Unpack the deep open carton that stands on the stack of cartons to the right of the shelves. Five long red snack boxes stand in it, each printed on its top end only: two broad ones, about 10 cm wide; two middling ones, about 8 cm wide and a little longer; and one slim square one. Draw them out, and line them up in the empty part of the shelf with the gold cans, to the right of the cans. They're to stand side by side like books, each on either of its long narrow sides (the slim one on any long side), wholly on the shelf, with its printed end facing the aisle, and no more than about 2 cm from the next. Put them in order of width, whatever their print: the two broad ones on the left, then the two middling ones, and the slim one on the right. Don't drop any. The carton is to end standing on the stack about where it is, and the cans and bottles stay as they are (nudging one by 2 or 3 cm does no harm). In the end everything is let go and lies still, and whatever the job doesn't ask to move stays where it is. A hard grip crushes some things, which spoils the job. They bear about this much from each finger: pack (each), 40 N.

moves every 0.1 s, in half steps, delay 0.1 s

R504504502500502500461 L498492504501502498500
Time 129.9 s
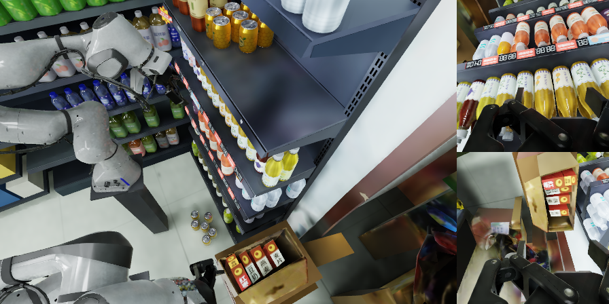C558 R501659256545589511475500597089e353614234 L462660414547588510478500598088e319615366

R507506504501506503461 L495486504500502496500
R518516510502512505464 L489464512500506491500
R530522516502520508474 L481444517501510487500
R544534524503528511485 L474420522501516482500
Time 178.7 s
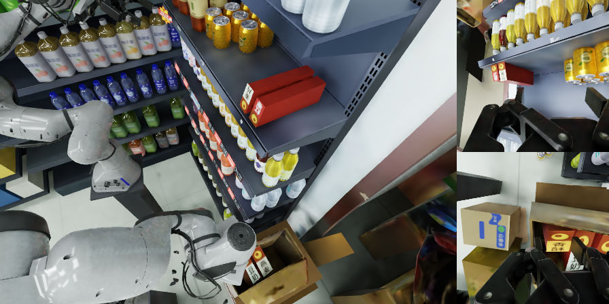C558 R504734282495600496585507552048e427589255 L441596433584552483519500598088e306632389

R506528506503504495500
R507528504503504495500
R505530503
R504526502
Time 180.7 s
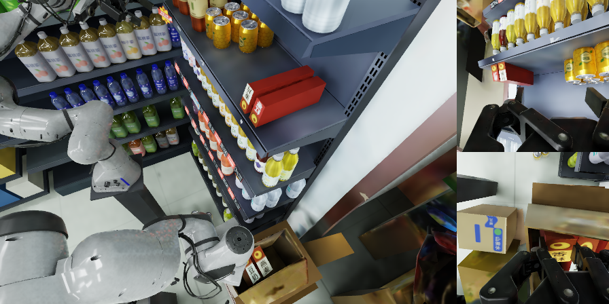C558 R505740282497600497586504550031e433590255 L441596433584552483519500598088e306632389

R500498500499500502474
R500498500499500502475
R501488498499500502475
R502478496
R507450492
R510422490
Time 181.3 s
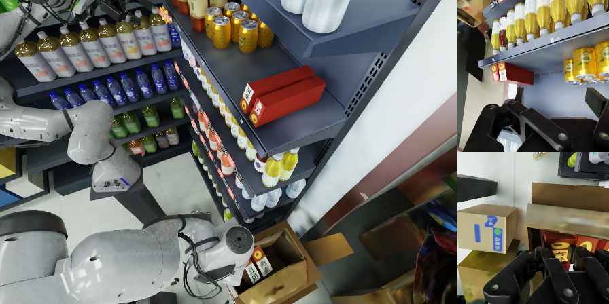C558 R505739282497600497586504550026e431590255 L441596433584552483519500598088e306632389

R512382491
R512354495
R506336501
R501330507
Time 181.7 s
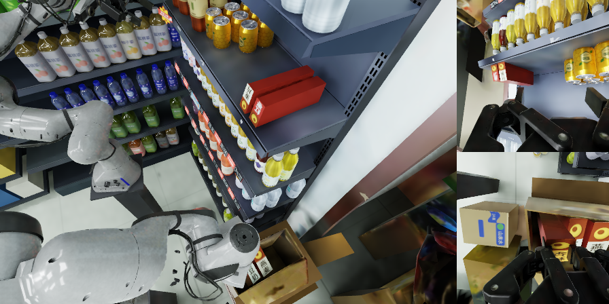C558 R508726280497600495587505549026e422588254 L441596433584552483519500598088e306632389

R496330511505496503490
R494332515505496503490
R495334518505494503490
R494338519507494504490
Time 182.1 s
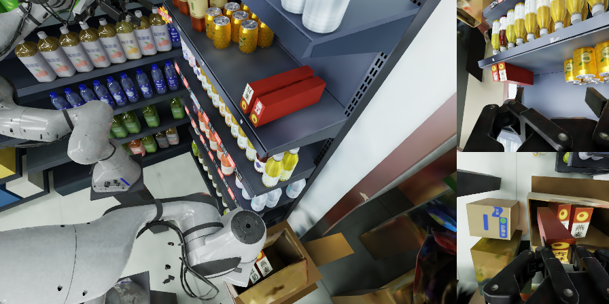C558 R509703279498600494587504549026e406588252 L441596433584552483519500598088e306632389

R491338525507492504490
R490340526508492502490
R483340536505484498490
R476342544505478496490
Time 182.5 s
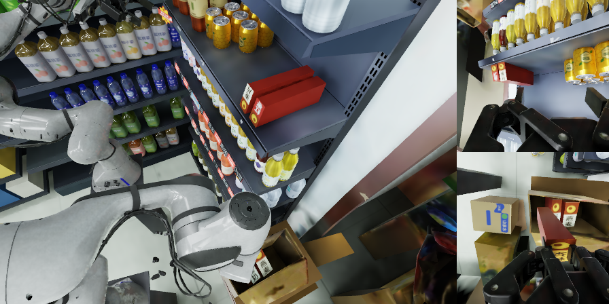C558 R509680280500600494587503550026e397589251 L441596433584552483519500598088e306632389

R461348558501468489490
R450354566500460484490
R442360573497454480490
R435366572494450478490
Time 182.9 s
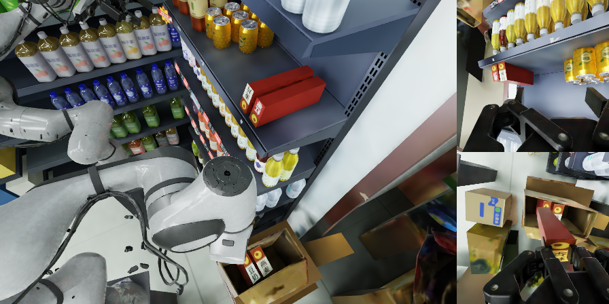C558 R507662286507600494581498559026e389591249 L441596433584552483519500598088e306632389

R435368569493448476490
R437370566491448475490
R438370564489448474490
R439372562488448475490
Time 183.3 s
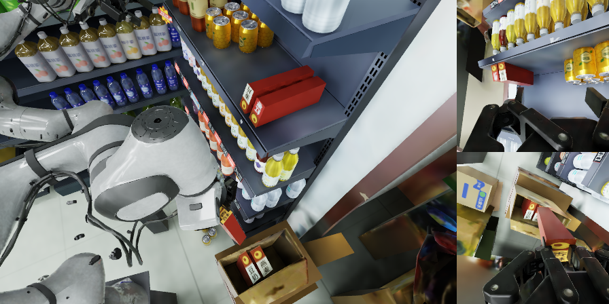C558 R498641298524597496561488578026e377595245 L441596433584552483519500598088e306632389

R440372563488448475490
R442374564488448475490
R449378563487448474490
R455382562487448474490
